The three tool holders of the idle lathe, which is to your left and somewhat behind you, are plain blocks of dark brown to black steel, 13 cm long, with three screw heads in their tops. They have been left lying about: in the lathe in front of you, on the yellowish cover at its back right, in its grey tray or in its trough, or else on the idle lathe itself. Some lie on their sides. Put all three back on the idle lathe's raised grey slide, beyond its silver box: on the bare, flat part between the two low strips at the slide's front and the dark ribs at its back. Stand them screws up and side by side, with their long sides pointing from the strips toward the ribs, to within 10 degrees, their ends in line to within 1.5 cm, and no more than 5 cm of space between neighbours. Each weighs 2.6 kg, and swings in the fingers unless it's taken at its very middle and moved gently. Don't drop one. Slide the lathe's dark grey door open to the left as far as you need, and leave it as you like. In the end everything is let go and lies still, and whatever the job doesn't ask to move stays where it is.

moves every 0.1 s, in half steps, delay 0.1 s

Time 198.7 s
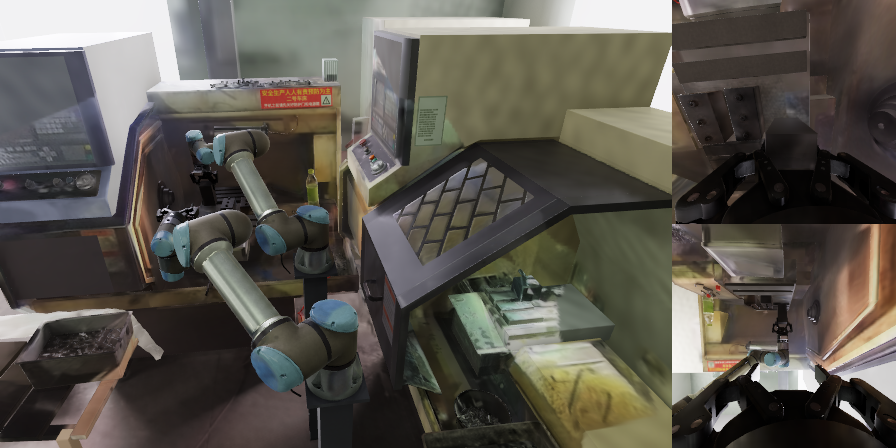C528 R342677629487500599401500487088 L329715757499597525400501495064

L494498514502494501490
L496498514
L496498514502496501490
L495498512
L495498512502496501490
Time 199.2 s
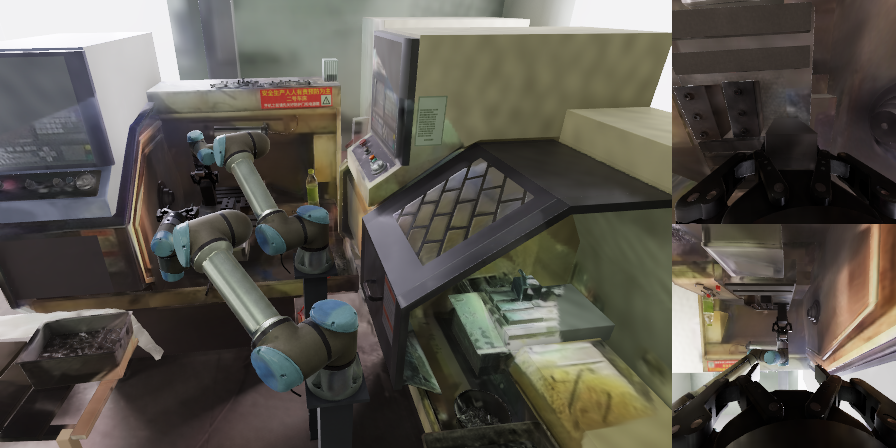C528 R342677629487500599401500487088 L328716759499597525400501492064

L495496512
L497496511502496501490
L496494509
L496494509502496501490
L496494509
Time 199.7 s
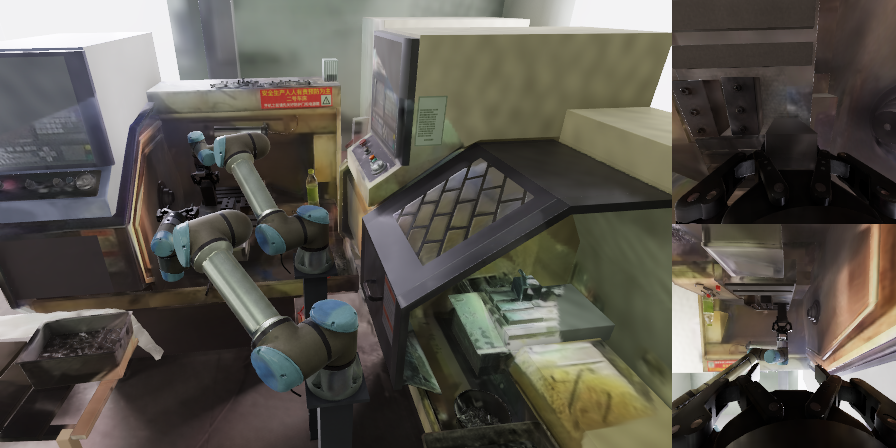C528 R342677629487500599401500487088 L328717760498597526401501489064

L494496510
L494496510502498501490
L496496509
L496496509502496501490
L496496509
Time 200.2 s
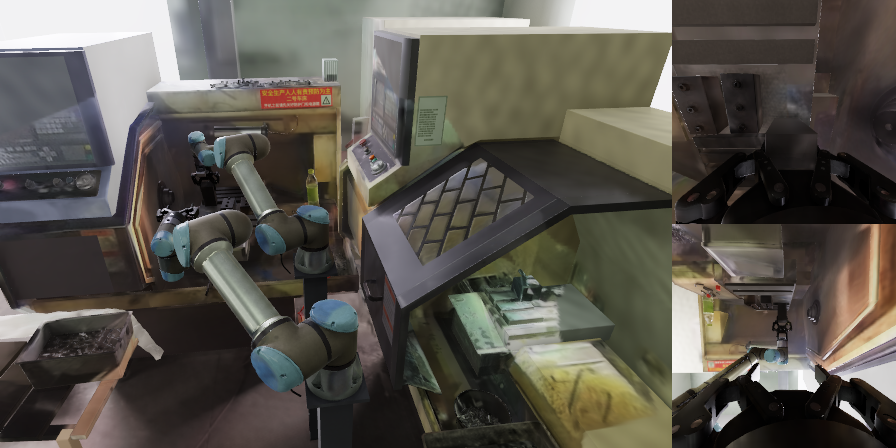C528 R342677629487500599401500487088 L328718761497597526401501488064

L494494510
L496494509502498501490
L496494507
L497494505
L497496503
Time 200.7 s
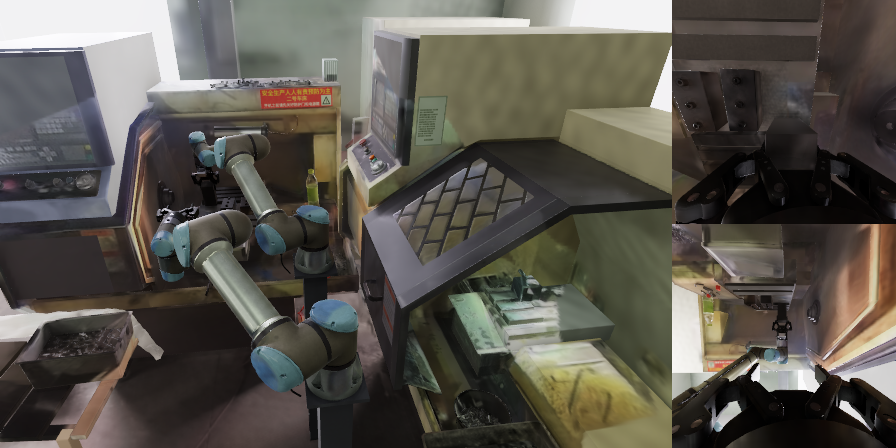C528 R342677629487500599401500487088 L328718762497596526401501486064

L497496503
L497496503
L497494503
L497494503
L497494503
L497496503
L497498503
L497500503
hold
L497500503
L497500503
L497500503
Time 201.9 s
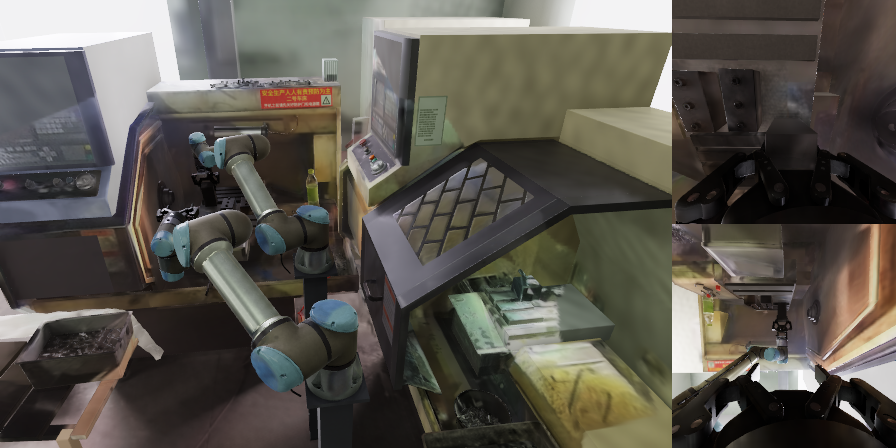C528 R342677629487500599401500487088 L328719762497596526401501486064

L497500503
L497500503
L497500503
L497498503
L497498503
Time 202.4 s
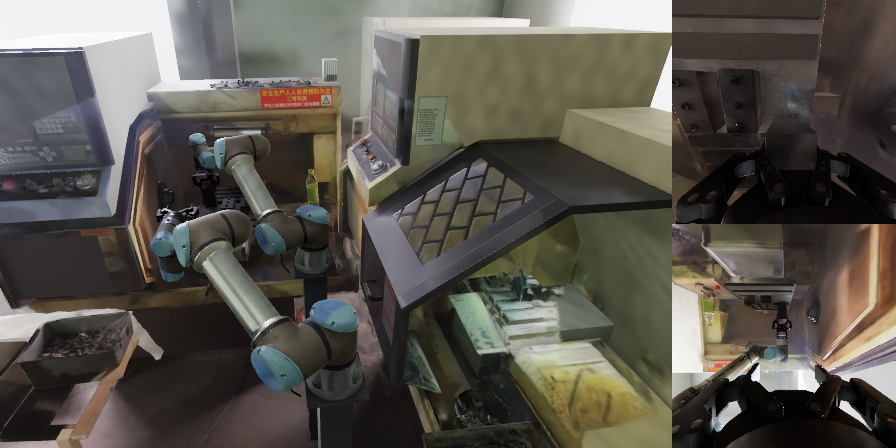C528 R342677629487500599401500487088 L328720762497596526401501486064

L497500503
L497500503
hold
L497500503
L497498503
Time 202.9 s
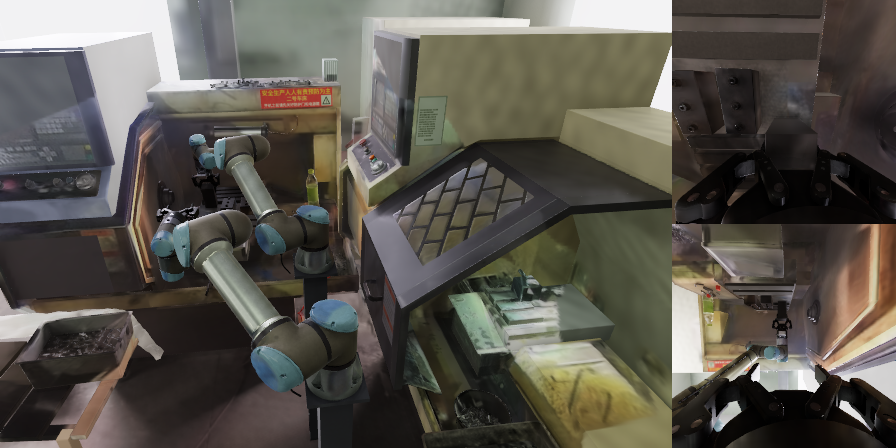C528 R342677629487500599401500487088 L328721762497596526401501486064

L497500503
L497498503
L497498503
L499500502
L499500502
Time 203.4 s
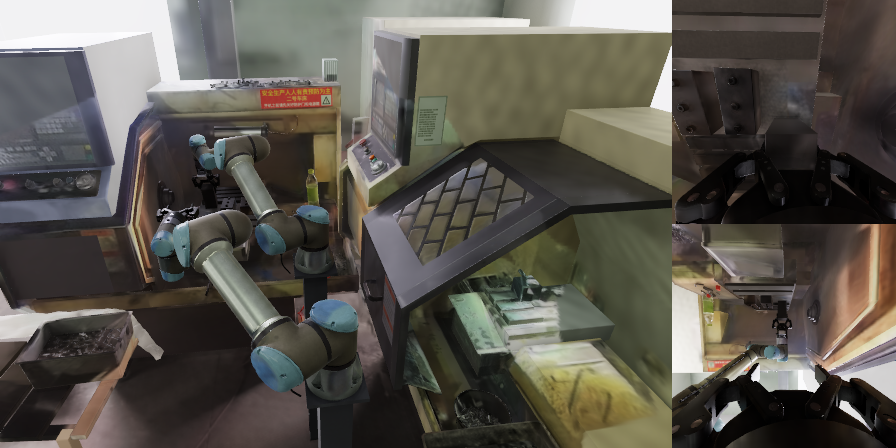C528 R342677629487500599401500487088 L328722762497596526401501486064

hold
L498502501
L498504501
L498504501
L498506501
L498508501
L498508499
L499510498
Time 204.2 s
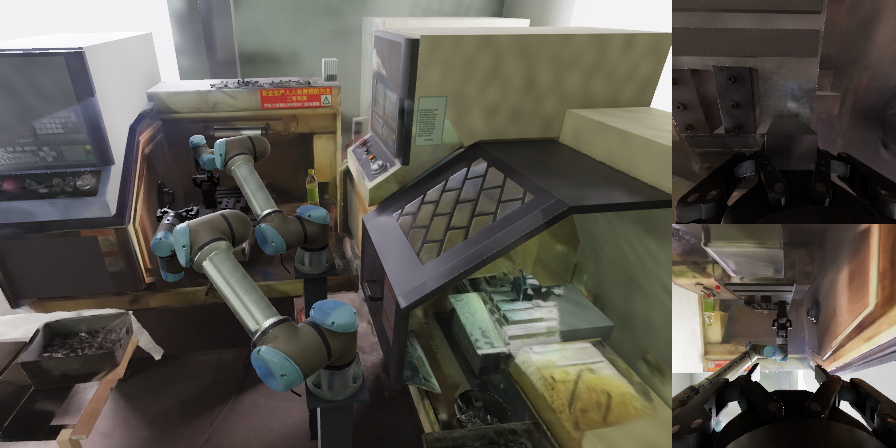C528 R342677629487500599401500487088 L328722763496596527401500486064

L499512498
L499512496
L499514496
L499516496
L500500500
L500500500500500500490
hold
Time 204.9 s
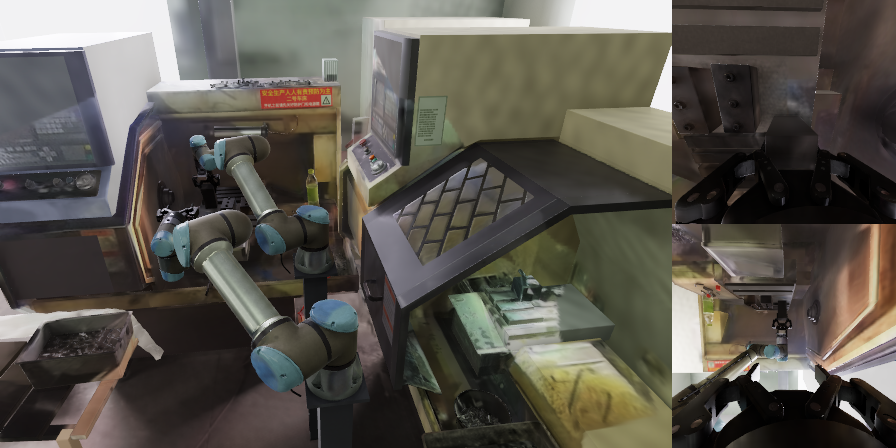C528 R342677629487500599401500487088 L328722763496596528401500486064

hold
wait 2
L500502494
L501502489
L503502481502498499490
L503504474504498499490
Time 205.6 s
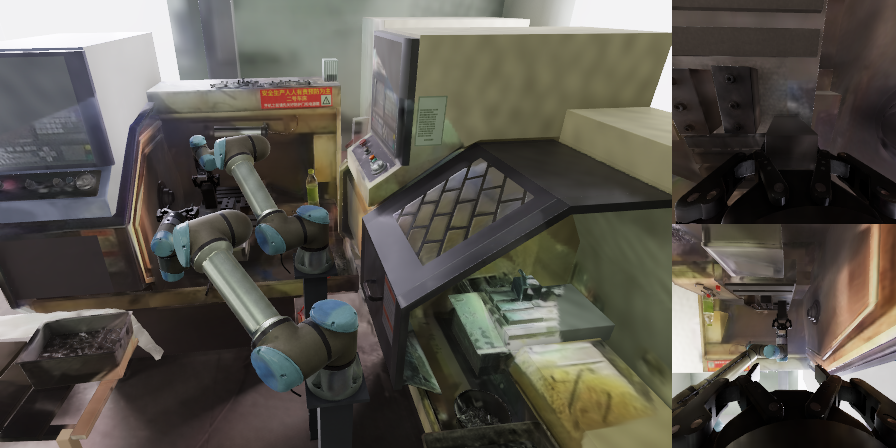C528 R342677629487500599401500487088 L328722763496596528401500486064

L504504470506500500490
L504506468508500500490
L503508466509500502490
L503508466508500500490
L503510466507500502490
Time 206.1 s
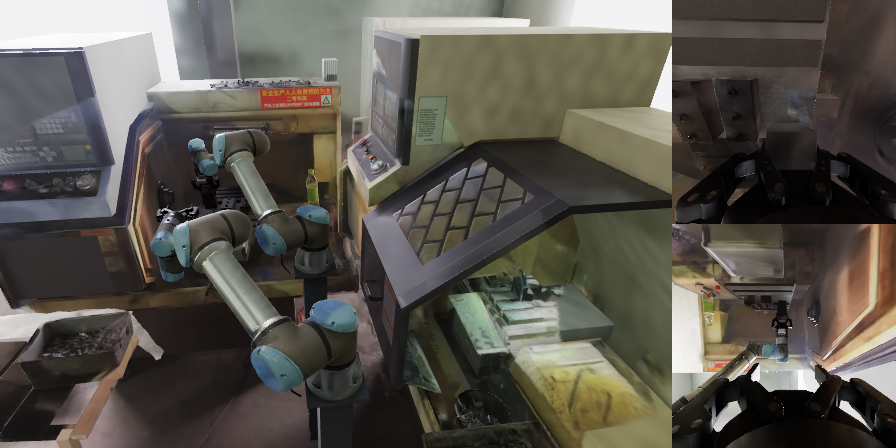C528 R342677629487500599401500487088 L329722756495594534401500486064

L504512468506500500490
L504514470507500502490
L504514470508500500490
L504516470509500502490
L505518472508500500490
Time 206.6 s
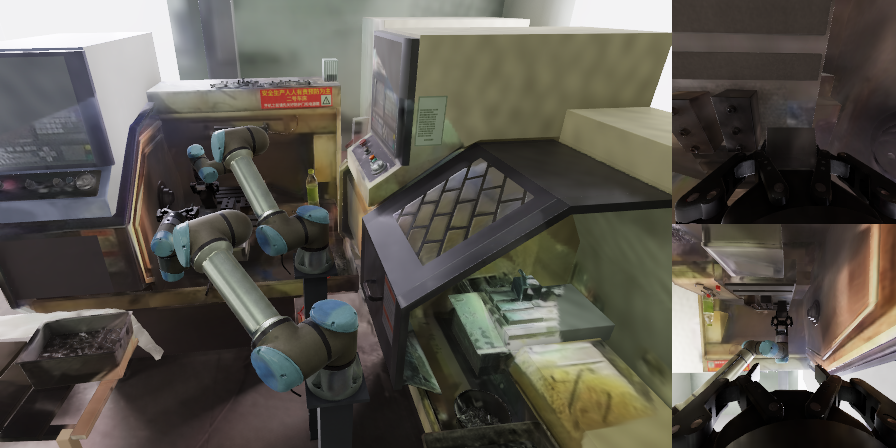C528 R342677629487500599401500487088 L330725749495591540401500486064

L502512483
L503512487504500501490
L501512487504500501490
L502514485506500500490
L501512489506500500490
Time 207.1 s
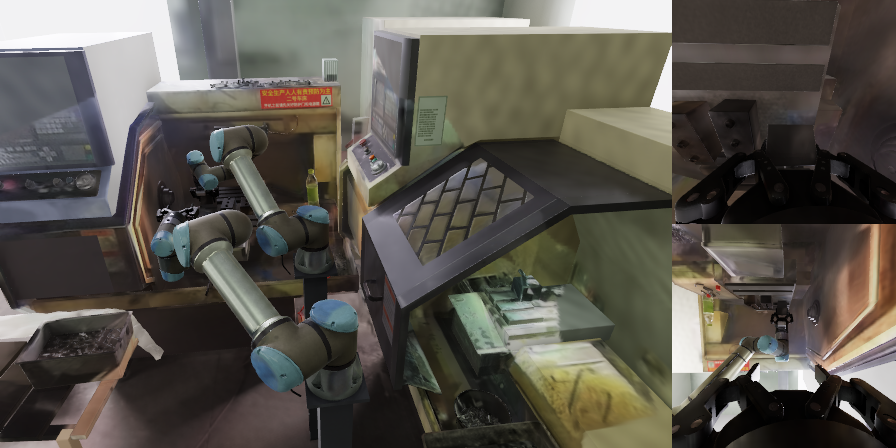C528 R342677629487500599401500487088 L330728745494590543401500486064

L502514491506500500490
L502516491
L500514494504500501490
L501516496
L501514498504500501490
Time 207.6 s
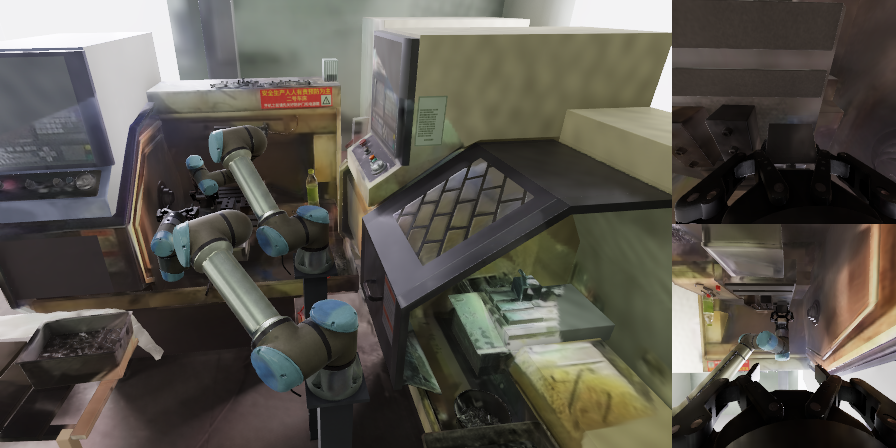C528 R342677629487500599401500487088 L330730743494588547401500486064

L501514498
L503514495504500501490
L501512498
L501512498504500501490
L500508500
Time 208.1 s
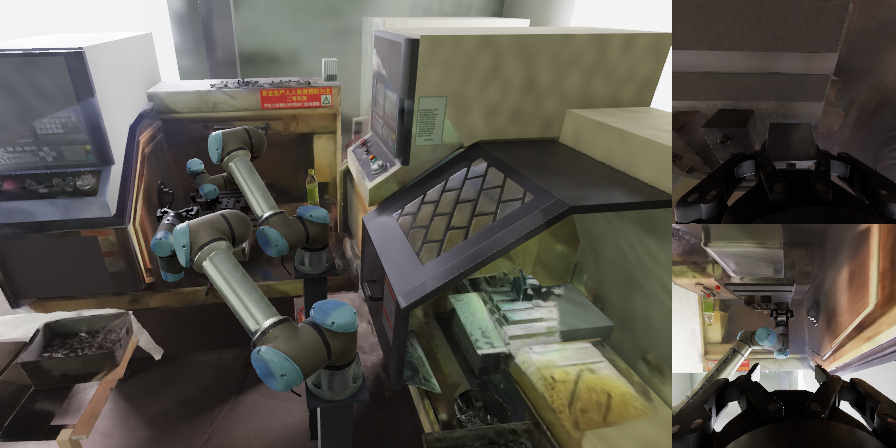C528 R342677629487500599401500487088 L330733742493587549401500486064

L500508500
L500508500
L502508499502500499490
L502506499
L501506498504500499490
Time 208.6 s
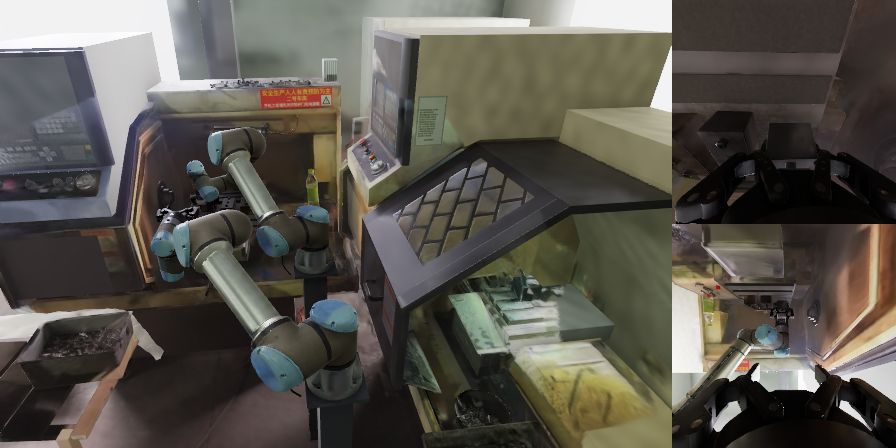C528 R342677629487500599401500487088 L330734742493586550401500486064

L500508500
L500508500
L500506500
L500502500
L500504500502500501490
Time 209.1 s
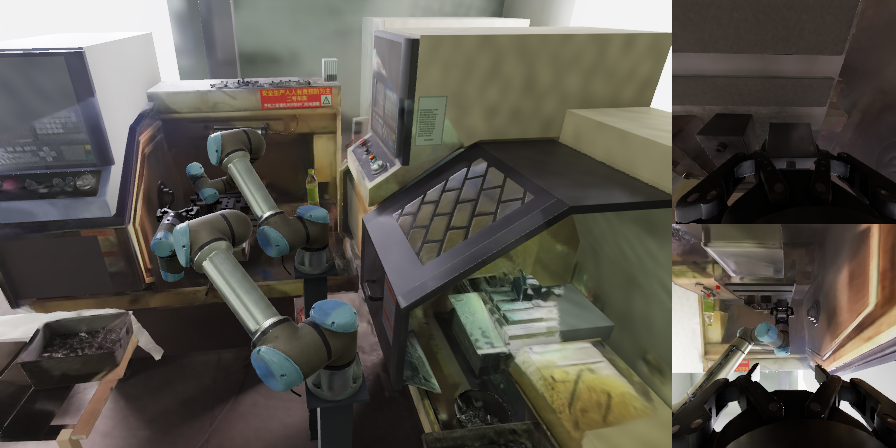C528 R342677629487500599401500487088 L330735742493586551401501486064

L500506500
L500508500
L500506500502500501490
hold
hold
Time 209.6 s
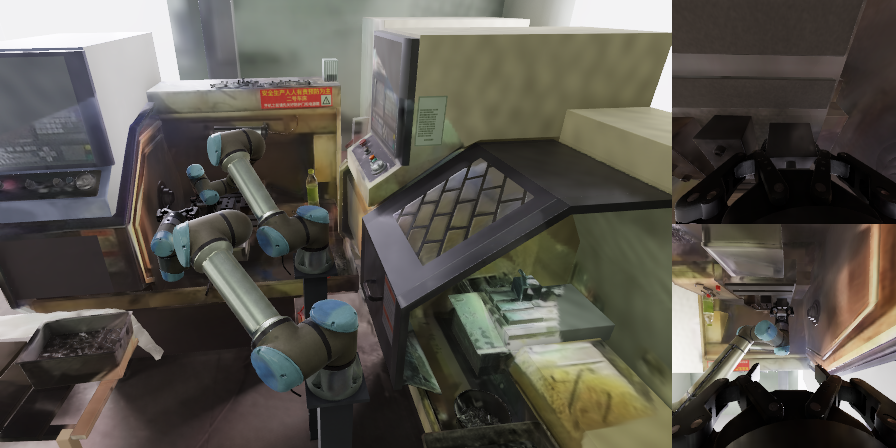C528 R342677629487500599401500487088 L330736742493585552401500486064

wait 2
L500502500
L500504500
L500506500
L500506500
L500506500
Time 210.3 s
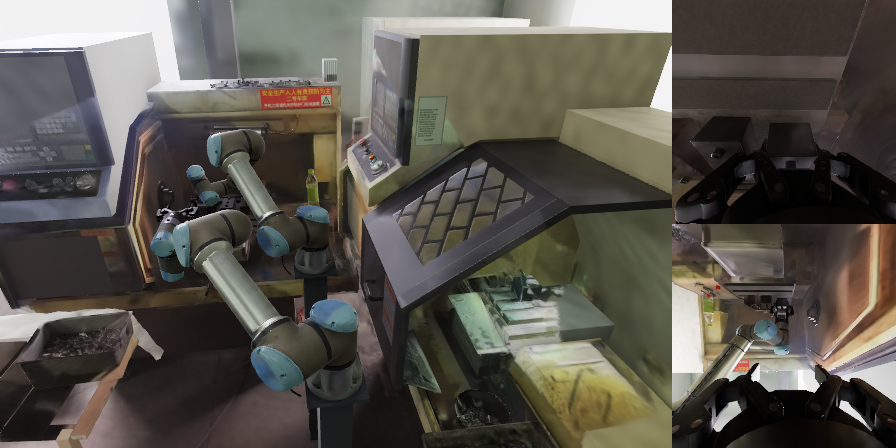C528 R342677629487500599401500487088 L330737742492585552401500486064

L500504500
L501504502
L501504502
L501504502
L501504502
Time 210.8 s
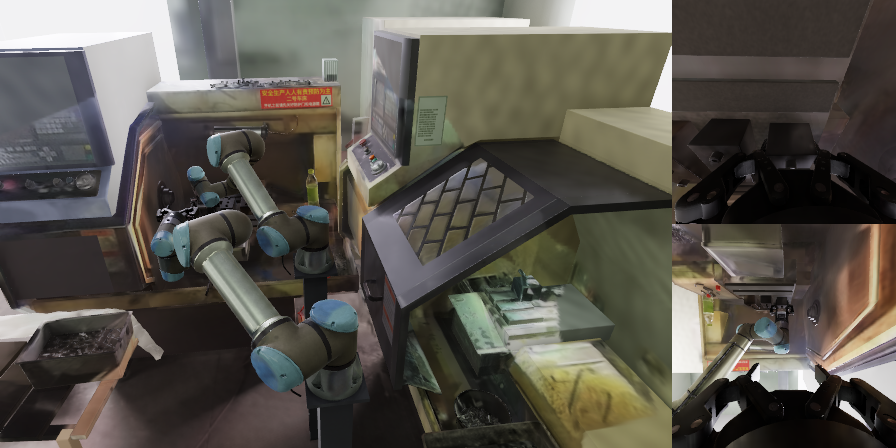C528 R342677629487500599401500487088 L331738741492585552401500486064

L499504502
L499504502
L499504502
L500504500
hold
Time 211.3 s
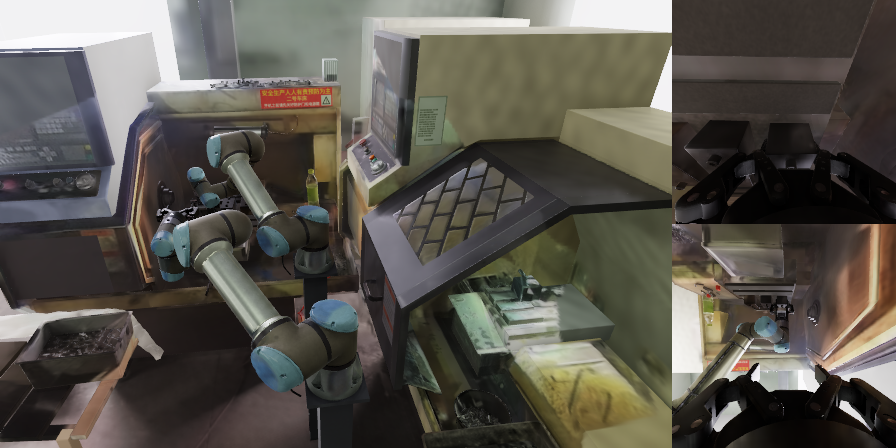C528 R342677629487500599401500487088 L330740741492585552401500486064

L500502500
L500504500
hold
L500504500
L501504502
hold
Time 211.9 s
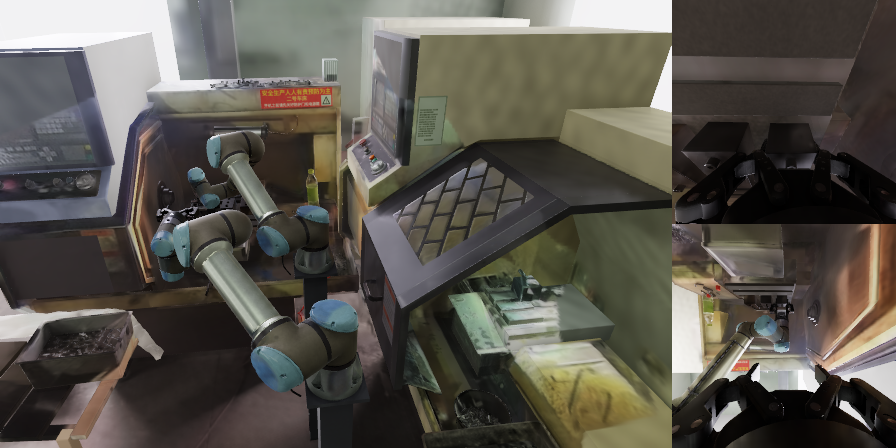C528 R342677629487500599401500487088 L330740741492585552401500486064

L500504500
L500506500
L500506500
L500508500
L501510498
L500500500
hold
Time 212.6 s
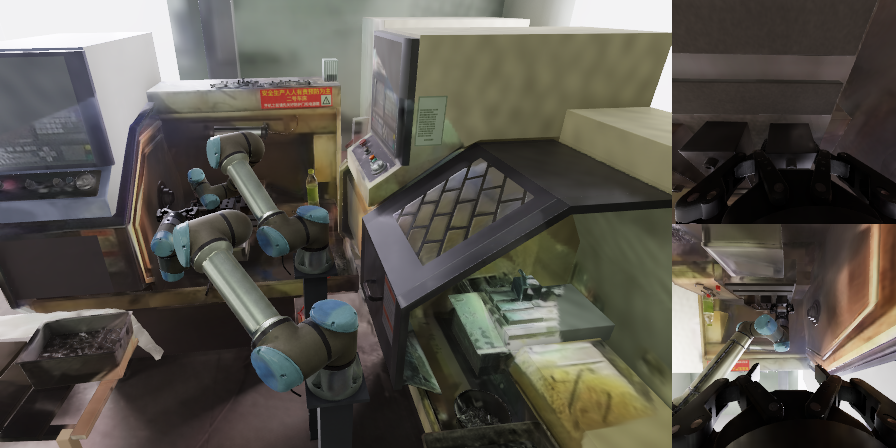C528 R342677629487500599401500487088 L330740742492584553401500486064

hold
hold
hold
L500500500500500500518
L500500500500500500518
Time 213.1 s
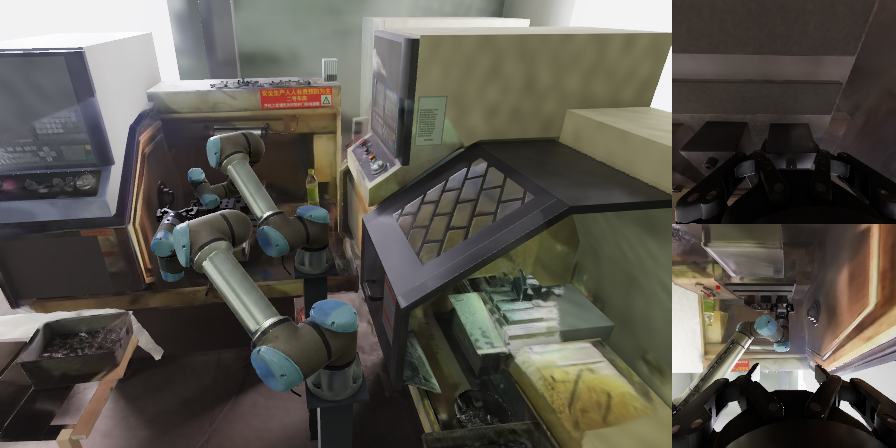C528 R342677629487500599401500487088 L330740742492585553401500486064

L500500500500500500518
L500500500500500500513
hold
hold
L500480494
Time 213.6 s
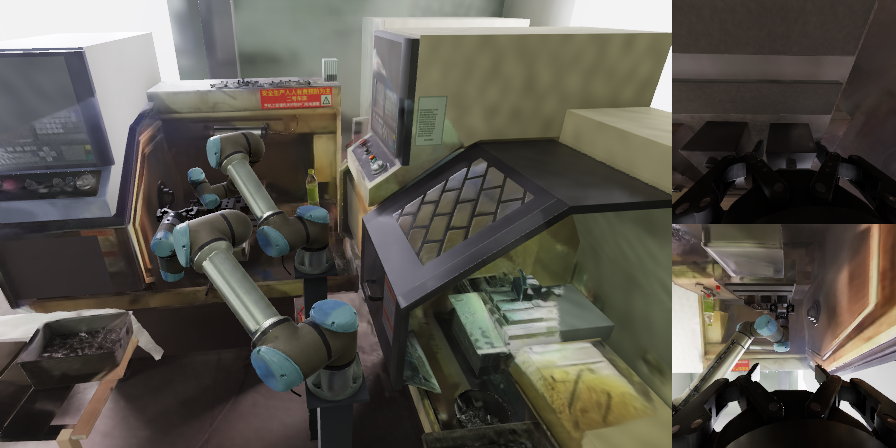C528 R342677629487500599401500487088 L330740742492585553401500486082

L503460487
L504426476
L504408470
L504390470
L503388474
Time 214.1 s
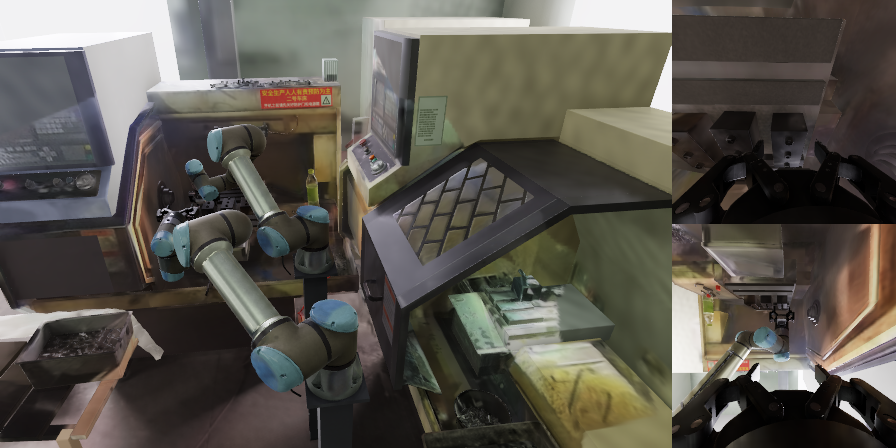C528 R342677629487500599401500487088 L331727738492585553401500486082

L504386478500500500505
L502386479502500499505
L504386478500500500505
L502386479
L504386478
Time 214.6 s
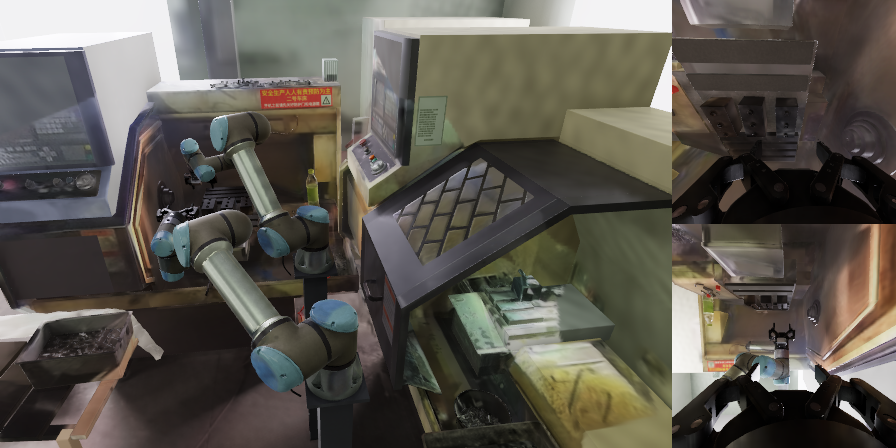C528 R342677629487500599401500487088 L332701733492585553401500486087

L500386479
L502386479
L500384479
L502384479
L502384479
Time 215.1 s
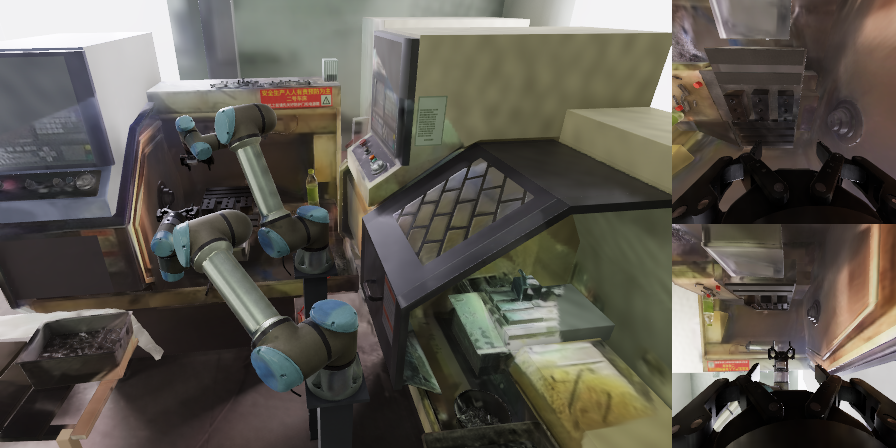C528 R342677629487500599401500487088 L332675728492585553401500486087

L503398481
L502408483
L499448490
L499476496
hold
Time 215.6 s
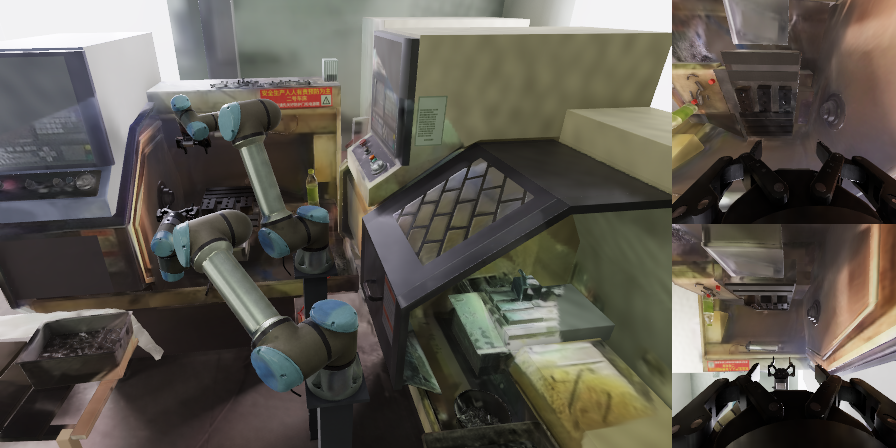C528 R342677629487500599401500487088 L333655725492585553401500486087

hold
hold
hold
hold
hold
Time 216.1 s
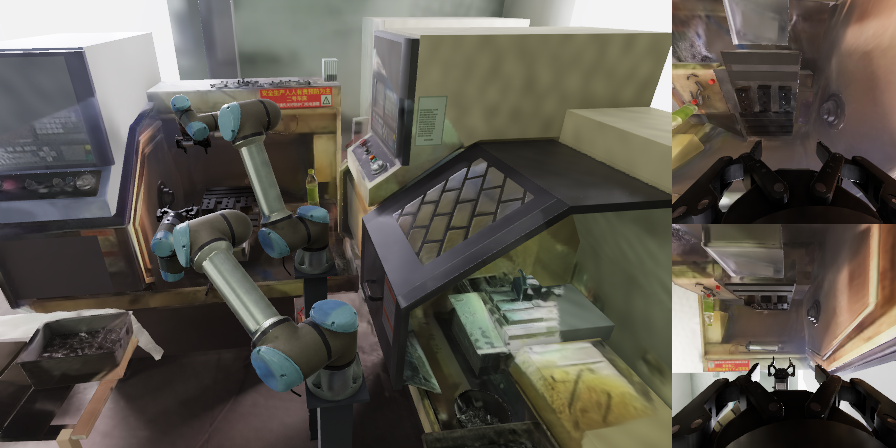C528 R342677629487500599401500487088 L333655725492585553401500486087

hold
hold
hold
hold
hold
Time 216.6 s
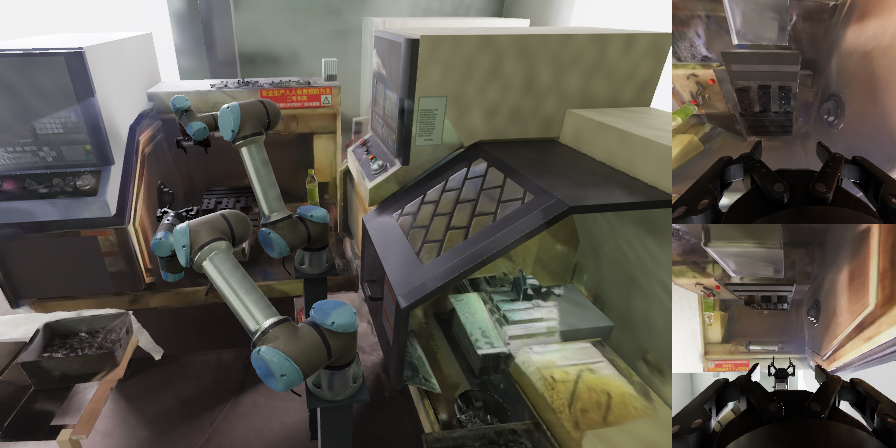C528 R342677629487500599401500487088 L333656725492585553401500486087

hold
hold
hold
hold
hold
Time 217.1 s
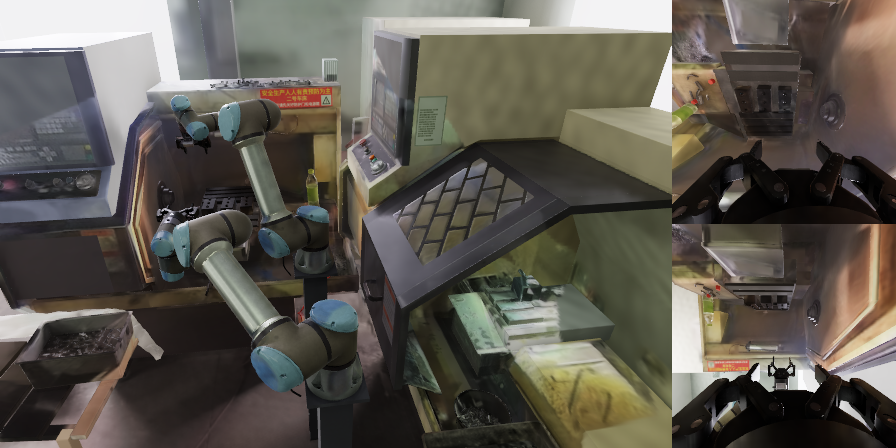C528 R342677629487500599401500487088 L333656725492585553401500486087

done
